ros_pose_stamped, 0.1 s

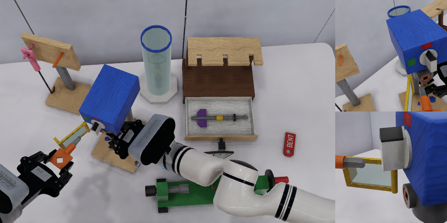R 422 126 142, 53 69 -50, 80 -60 1, 16. L 335 224 238, 64 -40 -66, -64 -75 -17, 32. Camera 133 33 914, 39 -4 -92, -9 -100 0
right_pose: {position: {x: 0.4220, y: 0.1264, z: 0.1422}, orientation: {x: -0.774, y: -0.386, z: -0.450, w: 0.221}}
right_gripper: {position: 0.0155}
left_pose: {position: {x: 0.3351, y: 0.2243, z: 0.2376}, orientation: {x: 0.842, y: -0.345, z: 0.408, w: 0.068}}
left_gripper: {position: 0.0318}

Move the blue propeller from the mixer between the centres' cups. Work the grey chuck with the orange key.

right_pose: {position: {x: 0.4221, y: 0.1261, z: 0.1420}, orientation: {x: -0.774, y: -0.386, z: -0.451, w: 0.221}}
right_gripper: {position: 0.0047}
left_pose: {position: {x: 0.3381, y: 0.2054, z: 0.2235}, orientation: {x: 0.854, y: -0.292, z: 0.419, w: 0.099}}
left_gripper: {position: 0.0213}
